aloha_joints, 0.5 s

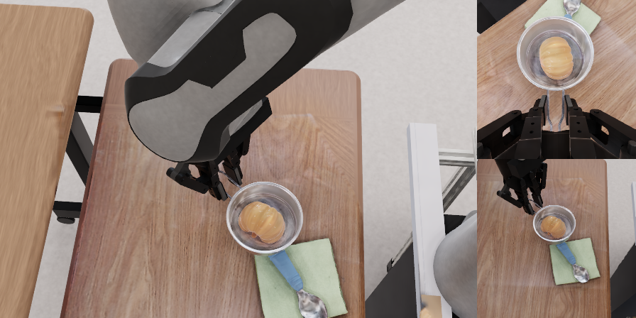R joints 10 4 -26 -148 13 133 147, 357 -81 79, -24 22 -95, 63 78 2, 21. Camera 317 245 792, 3 -45 -89, -100 -7 0
[0.168, 0.061, -0.452, -2.583, 0.231, 2.320, 2.557, 0.25]

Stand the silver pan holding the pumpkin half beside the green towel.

[0.259, 0.141, -0.348, -2.471, 0.213, 2.264, 2.546, 0.00]
